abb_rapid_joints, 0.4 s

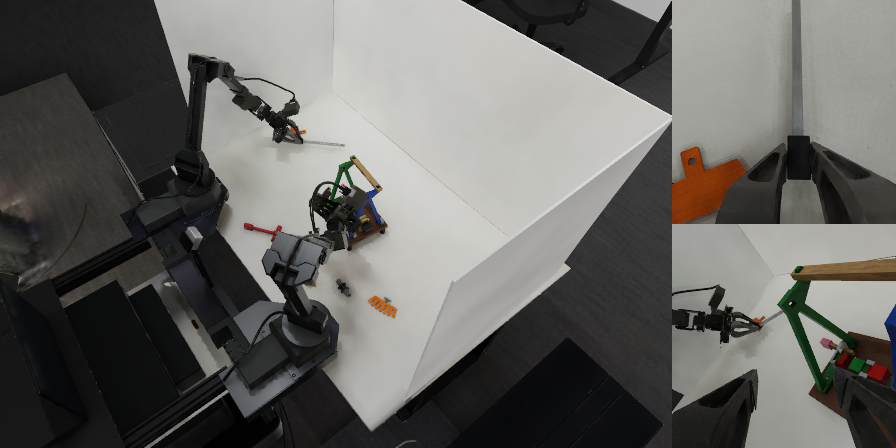R joints 29 -13 66 148 38 -126, 276 -54 234, 61 73 -31, 51 -66 -55, 54. L joints 27 30 28 -74 44 133, 421 364 47, 49 -48 -73, -70 -72 0, 15. Camera -222 -696 1231, 36 46 -81, 79 -61 0
T_ROB_R: MoveAbsJ [28.8,-12.8,65.6,148.3,37.9,-126.1], vmax, fine, tool0;
T_ROB_R: g_MoveTo 54.2;
T_ROB_L: MoveAbsJ [27.4,30.2,27.6,-73.7,43.6,132.7], vmax, fine, tool0;
T_ROB_L: g_MoveTo 15.2;

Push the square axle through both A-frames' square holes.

T_ROB_R: g_MoveTo 54.8;
T_ROB_L: MoveAbsJ [27.6,29.9,27.5,-73.9,44.1,132.6], vmax, fine, tool0;
T_ROB_L: g_MoveTo 0.0;
